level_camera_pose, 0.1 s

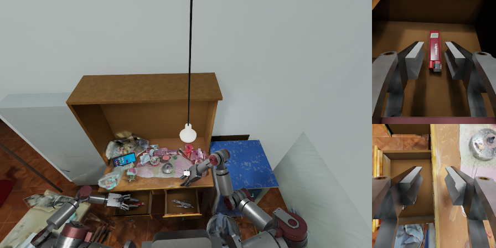R -17 1080 494, -49 87 6, 0 -7 100, 32. L -344 1269 416, 81 59 9, 11 0 -99, 29. Camera 1200, 0 73 68, 100 -1 0
R496770374451587506500493600032 L414817354581559509511500401029

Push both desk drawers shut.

R496770375451587506500493600032 L414817354581559509511500401031
